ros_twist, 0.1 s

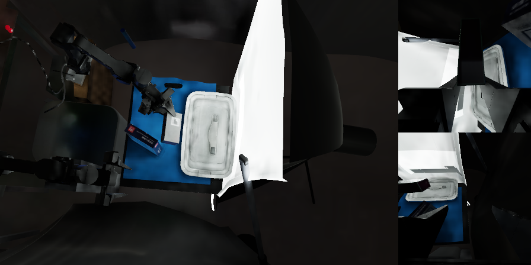R 346 -259 278, 77 -3 -64, -3 -100 0, 86. L 470 14 209, 74 -61 -30, -45 -10 -89, 28. Camera 609 -286 1408, -2 20 -98, 99 11 0

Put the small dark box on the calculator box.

right_twist: {linear: {x: 0.000, y: 0.000, z: 0.000}, angular: {x: 0.00, y: 0.00, z: 0.00}}
right_gripper: {position: 0.086}
left_twist: {linear: {x: -0.232, y: -0.067, z: 0.034}, angular: {x: 0.12, y: -0.91, z: -0.36}}
left_gripper: {position: 0.021}
